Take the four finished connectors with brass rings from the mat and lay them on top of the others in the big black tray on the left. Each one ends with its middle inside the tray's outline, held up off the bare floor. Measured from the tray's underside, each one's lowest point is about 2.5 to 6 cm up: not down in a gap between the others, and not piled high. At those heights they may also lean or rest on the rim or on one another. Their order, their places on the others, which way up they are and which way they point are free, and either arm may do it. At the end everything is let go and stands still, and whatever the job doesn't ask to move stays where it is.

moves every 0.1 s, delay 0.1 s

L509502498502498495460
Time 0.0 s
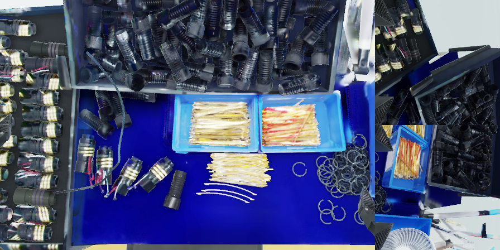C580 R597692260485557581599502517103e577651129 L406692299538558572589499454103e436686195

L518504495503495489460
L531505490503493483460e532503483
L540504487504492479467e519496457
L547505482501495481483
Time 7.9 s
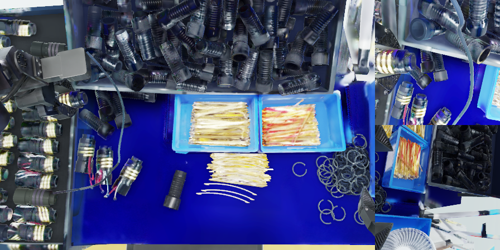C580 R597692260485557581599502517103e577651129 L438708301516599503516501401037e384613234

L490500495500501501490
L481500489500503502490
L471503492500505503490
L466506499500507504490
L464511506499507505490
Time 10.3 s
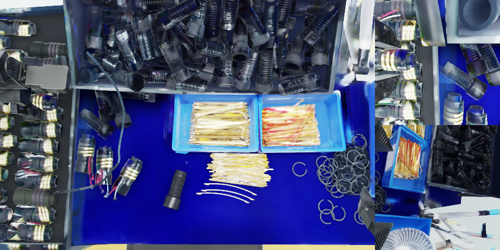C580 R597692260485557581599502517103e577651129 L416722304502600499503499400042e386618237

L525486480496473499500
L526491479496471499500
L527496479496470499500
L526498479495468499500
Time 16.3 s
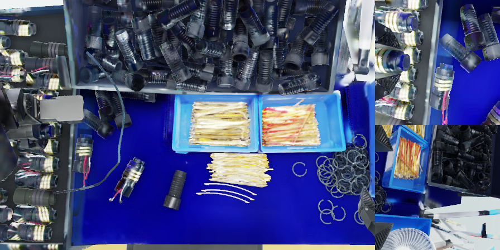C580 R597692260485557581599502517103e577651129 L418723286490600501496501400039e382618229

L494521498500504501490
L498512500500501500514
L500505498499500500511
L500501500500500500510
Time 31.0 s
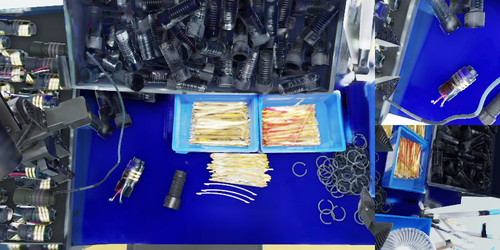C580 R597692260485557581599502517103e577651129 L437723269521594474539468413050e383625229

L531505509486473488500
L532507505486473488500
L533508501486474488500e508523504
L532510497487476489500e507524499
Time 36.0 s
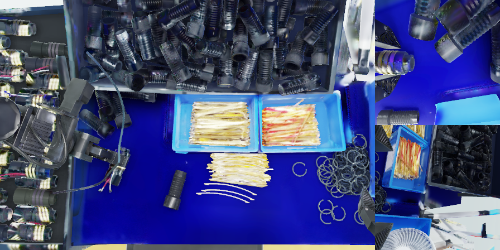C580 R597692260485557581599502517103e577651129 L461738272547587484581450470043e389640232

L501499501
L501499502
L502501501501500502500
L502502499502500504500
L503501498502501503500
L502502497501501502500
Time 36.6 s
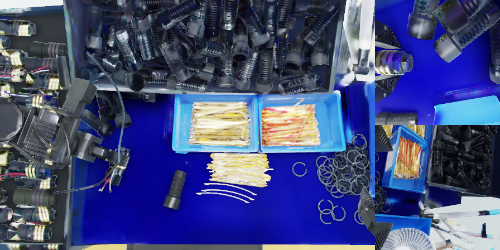C580 R597692260485557581599502517103e577651129 L461738272544589486583454469043e389640232

L500501499500500501460
L500501498500500500460
L500501499500500500464
L500501499500500500464
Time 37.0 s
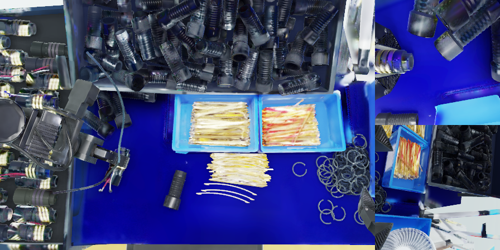C580 R597692260485557581599502517103e577651129 L461738271544589486583454469037e389640232

L500501499500500501464
hold
hold
hold
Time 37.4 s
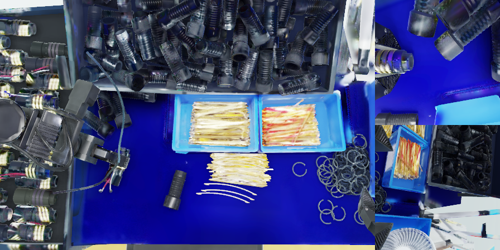C580 R597692260485557581599502517103e577651129 L461738271543589486584455469037e389639232

L492492504
L485483508
L470473521502504501490
L461468530504508502490
L459464536507511503490
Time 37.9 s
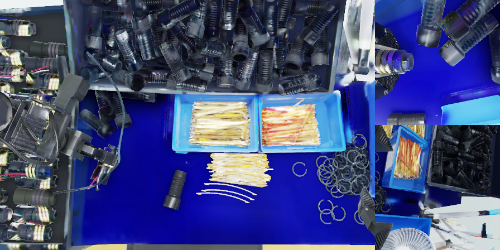C580 R597692260485557581599502517103e577651129 L451731275540590482581456462037e388635233

L461462534507513503490
L464461532508516503490
L467461530509519504490
L469462526508521505490
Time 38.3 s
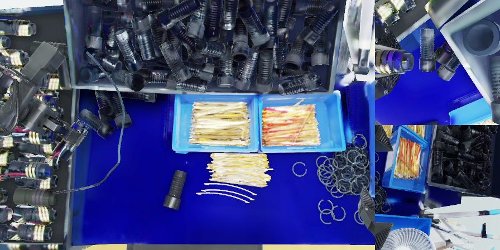C580 R597692260485557581599502517103e577651129 L435718287532593482571464440037e387628236

L470462526509521505490
L471465530509522505490
L470468532509523505490
L474480537509523505490
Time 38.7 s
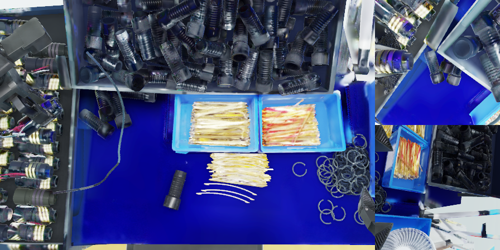C580 R597692260485557581599502517103e577651129 L424705298520597484548477415037e386621237

L474490542509522505490
L484509541508522505490
L491522541508521505490
L497535534507521505490
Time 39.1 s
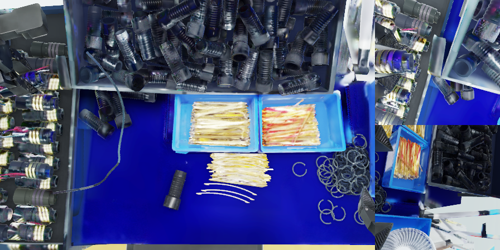C580 R597692260485557581599502517103e577651129 L416707315508599493518491402037e389621241

L499542530506520504490
L501543521504515503490
L502540516503511503490e515522512
L502530509502506501490e511519508
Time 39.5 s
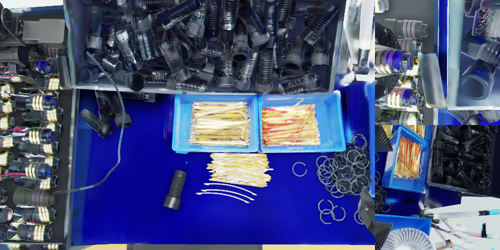C580 R597692260485557581599502517103e577651129 L415723326501600500494500400037e394627247

L504523504
L502510502500499499514
L503502503500500499514
L502500502500500500512
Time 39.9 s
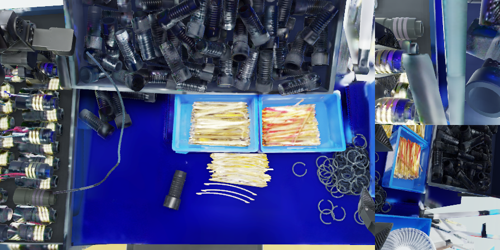C580 R597692260485557581599502517103e577651129 L416729326501600499493500400044e397631249

L501499502501499500505
L502498502
L501498502
L500498502
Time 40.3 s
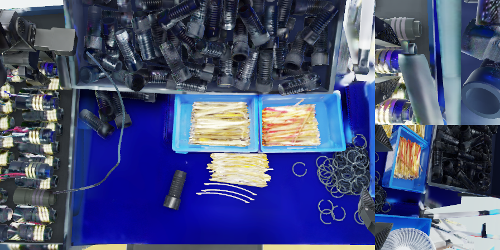C580 R597692260485557581599502517103e577651129 L416729326501600500493500400049e397631249

L500499501
hold
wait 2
L500486500
L499473499
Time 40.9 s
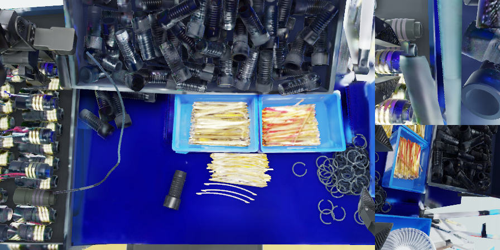C580 R597692260485557581599502517103e577651129 L417728326501600499493499400049e396629248

L496455496
L493445490
L492452490
L492464490
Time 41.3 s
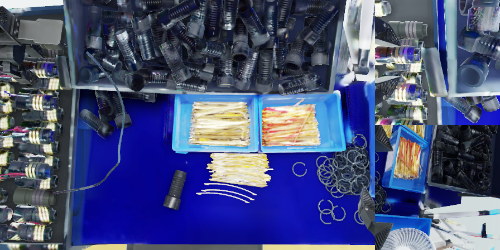C580 R597692260485557581599502517103e577651129 L415710322502600500493500400049e391624243

L495482494
L497494500
L500500500
hold
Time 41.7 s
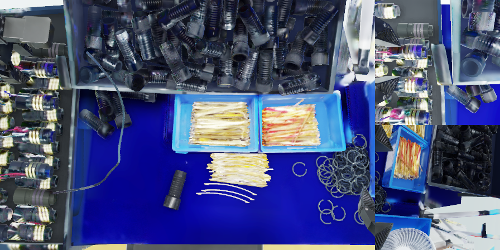C580 R597692260485557581599502517103e577651129 L413705320502600500494500400049e388621240

hold
hold
hold
hold
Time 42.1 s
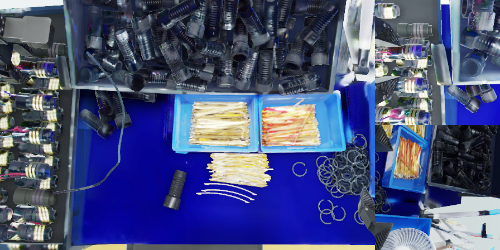C580 R597692260485557581599502517103e577651129 L413705321502600500493500400049e388621240

hold
hold
hold
hold
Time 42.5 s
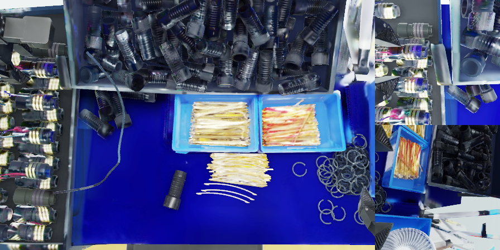C580 R597692260485557581599502517103e577651129 L413705320502600500493500400049e388621240

hold
hold
hold
hold
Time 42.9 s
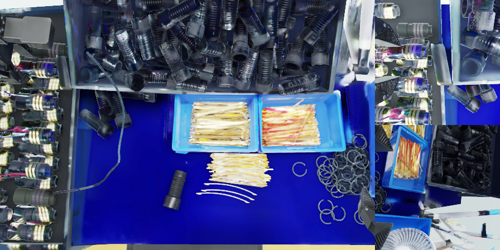C580 R597692260485557581599502517103e577651129 L413705320502600500493500400049e388621240

done
